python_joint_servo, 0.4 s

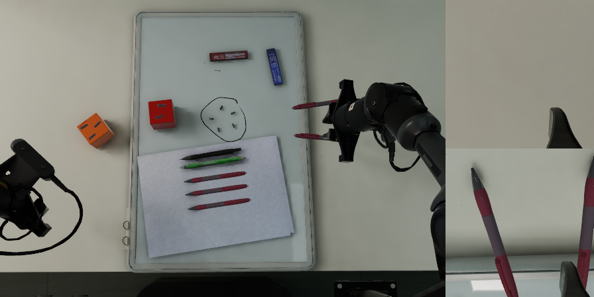R joints 4 113 -64 11 44 89, 355 -259 67, 4 18 -98, -99 10 -2, 26. L joints 9 85 -40 -5 50 54, 223 324 124, -1 -1 -100, -69 -73 1, 40. Camera 164 -17 865, 19 -2 -98, -4 -100 1
right.servo_j([0.062, 1.966, -1.122, 0.201, 0.763, 1.550])
right.gripper.move(0.026)
left.servo_j([0.164, 1.476, -0.701, -0.088, 0.870, 0.947])
left.gripper.move(0.040)

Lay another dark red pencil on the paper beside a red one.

right.servo_j([0.063, 1.969, -1.098, 0.208, 0.750, 1.547])
right.gripper.move(0.028)
